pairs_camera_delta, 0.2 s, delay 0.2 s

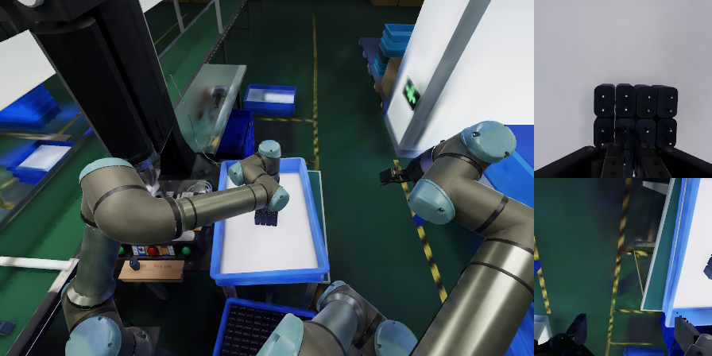R 382 12 733, -1 24 97, -100 -1 0, 88. L 12 116 1082, 1 70 71, -99 -7 8, 10. Camera 997, -1 -67 -74

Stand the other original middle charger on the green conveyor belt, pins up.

L: position x=-19 y=-16 z=-12 rotation rx=+0.1 ry=+0.0 rz=-0.2 grip=+1
